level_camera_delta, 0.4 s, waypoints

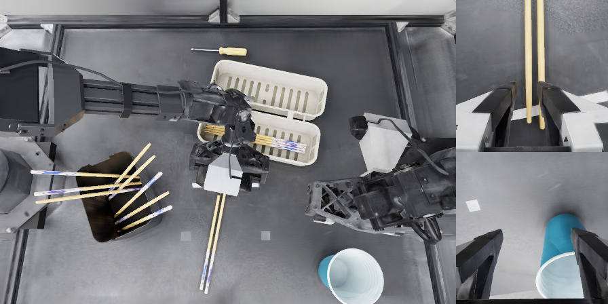R 191 528 52, -1 100 0, 99 1 -17, 55. L -4 663 109, -9 85 -51, -98 0 18, 17. Camera 691, 0 96 28, 100 0 0

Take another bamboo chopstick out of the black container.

R500500500500500500501 L477386505507464517499
